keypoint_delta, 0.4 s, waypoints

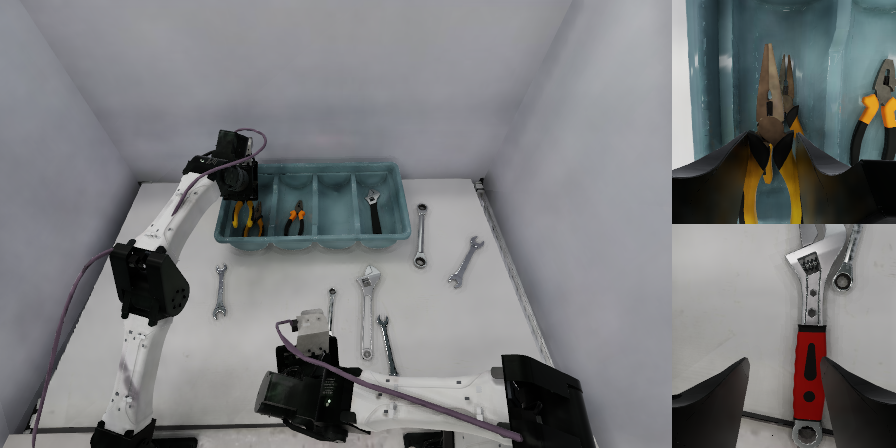R -57 717 193, -21 70 69, 97 9 21, 60. L -247 679 633, -5 76 65, 100 4 4, 39. Camera 799, 0 79 62, 100 0 0

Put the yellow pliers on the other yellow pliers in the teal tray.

R513504500526509508518491503 L500481506467481517545486520
